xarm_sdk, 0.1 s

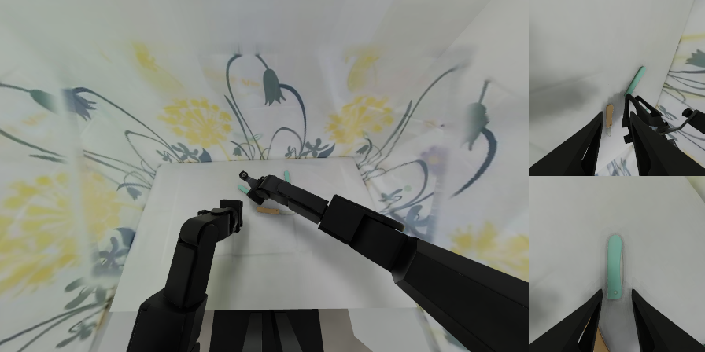R 479 62 28, 23 36 -91, 84 -54 0, 42. L 388 116 91, 50 -15 -85, 86 -1 50, 39. Base. Camera 223 23 641, 49 -1 -87, 0 -100 1
right.set_servo_cartesian([479.5, 62.1, 27.8, -179.7, -25.1, 57.2])
right.set_gripper_position(354)
left.set_servo_cartesian([387.7, 116.4, 90.9, 149.5, 7.2, 85.1])
left.set_gripper_position(329)
base.move(0.0, 0.0, 0.0)

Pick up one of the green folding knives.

right.set_servo_cartesian([479.1, 61.0, 21.7, -179.7, -25.1, 57.2])
right.set_gripper_position(351)
left.set_servo_cartesian([387.7, 116.6, 90.8, 149.5, 7.1, 85.1])
left.set_gripper_position(339)
base.move(-0.1, 0.0, 0.0)
